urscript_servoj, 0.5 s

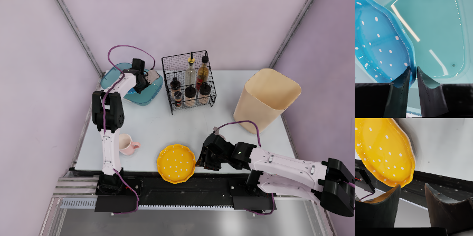R joints 58 60 31 -32 -2 70, 90 -77 72, 24 45 -86, -13 -86 -48, 42. L joints -9 132 109 -38 -5 45, 544 265 69, 52 1 -85, -68 -60 -42, 11. Camera -124 8 849, 51 3 -86, 1 -100 -3
servoj([1.0198, 1.0512, 0.5465, -0.5513, -0.0296, 1.2223]) # right
rq_move(129) # right
servoj([-0.1484, 2.3079, 1.9086, -0.6566, -0.0922, 0.7925]) # left
rq_move(222) # left

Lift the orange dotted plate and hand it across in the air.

rq_move(130) # right
servoj([-0.1406, 2.3394, 1.8559, -0.5938, -0.1399, 0.7855]) # left
rq_move(255) # left
